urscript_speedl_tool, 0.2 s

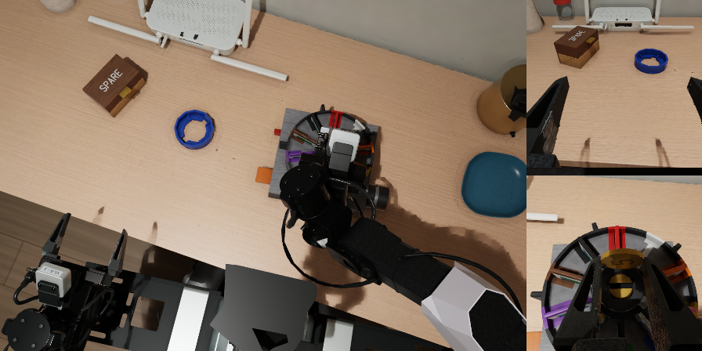R 122 765 232, 19 47 86, 97 1 -22, 31. L -279 774 86, 26 8 96, 96 2 -26, 94. Camera 929, 0 98 22, 100 0 0

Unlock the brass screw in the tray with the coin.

speedl(in_tool([-0.003, 0.000, -0.001, 0.01, 0.00, -0.01]), a=5) # right
rq_move(202) # right
speedl(in_tool([0.000, 0.000, 0.000, 0.00, 0.00, 0.00]), a=5) # left
rq_move(0) # left
